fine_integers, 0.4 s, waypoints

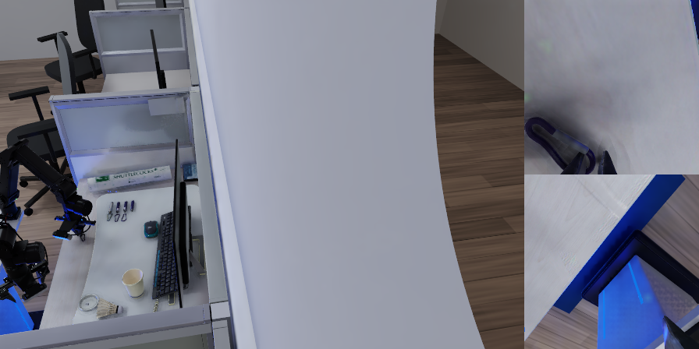R 257 -274 150, -2 0 -100, -78 -62 2, 86. L 320 127 12, -1 1 -100, -94 34 2, 12. Camera 874 -1278 1305, 13 79 -60, 99 -16 0
25733,-27442,14961,28202,-13660,-305,8638,31962,12746,1214,18019,-25627,-203,1161

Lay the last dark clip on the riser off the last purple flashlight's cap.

25744,-27381,15011,28203,-13660,-305,8738,31963,12750,1211,18018,-25613,-193,0
